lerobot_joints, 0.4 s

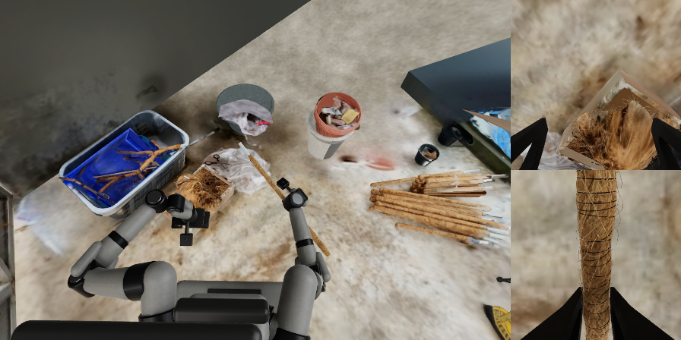R joints -12 17 -10 -95 -49 61 -76, 538 -220 160, 22 20 -96, 67 -75 0, 22. L joints -23 60 -25 -124 -29 -54 -92, 367 172 288, 2 -1 -100, -2 100 -1, 89. Camera -91 -50 1376, 56 -1 -83, 2 -100 3
{"right_j1.pos": -12.2, "right_j2.pos": 17.1, "right_j3.pos": -9.8, "right_j4.pos": -95.4, "right_j5.pos": -48.9, "right_j6.pos": 60.7, "right_j7.pos": -76.5, "right_grip.pos": 25, "left_j1.pos": -23.2, "left_j2.pos": 60.3, "left_j3.pos": -24.8, "left_j4.pos": -124.2, "left_j5.pos": -28.6, "left_j6.pos": -53.6, "left_j7.pos": -92.3, "left_grip.pos": 99}

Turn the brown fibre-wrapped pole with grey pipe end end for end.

{"right_j1.pos": -10.7, "right_j2.pos": 5.2, "right_j3.pos": -5.8, "right_j4.pos": -94.4, "right_j5.pos": -53.3, "right_j6.pos": 77.1, "right_j7.pos": -65.6, "right_grip.pos": 0, "left_j1.pos": -23.1, "left_j2.pos": 60.3, "left_j3.pos": -25.0, "left_j4.pos": -124.6, "left_j5.pos": -28.7, "left_j6.pos": -53.1, "left_j7.pos": -92.4, "left_grip.pos": 99}
